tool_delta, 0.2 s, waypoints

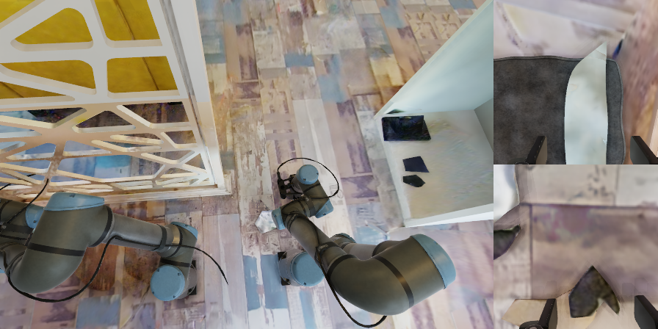R 262 1186 287, 0 100 0, -18 0 98, 69. L -883 1135 130, -26 96 -10, -35 0 93, 75. Camera 1210, 3 94 35, 100 -4 0

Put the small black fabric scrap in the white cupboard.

R500500504500500501499 L500500499500499500501
